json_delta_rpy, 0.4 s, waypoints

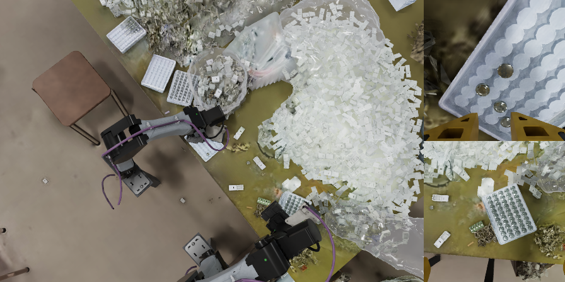R 276 -272 321, 51 1 -86, 1 -100 -1, 93. L 296 143 33, 7 2 -100, -81 -58 -7, 19. Camera 136 -95 1357, 13 14 -98, 73 -69 0

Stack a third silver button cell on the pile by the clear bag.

{"right": {"position": {"x": -0.1, "y": 0.1, "z": 0.1}}, "left": {"position": {"x": -4.5, "y": -0.6, "z": -17.1}, "rotation": {"roll": 1.0, "pitch": 3.1, "yaw": 0.1}}}
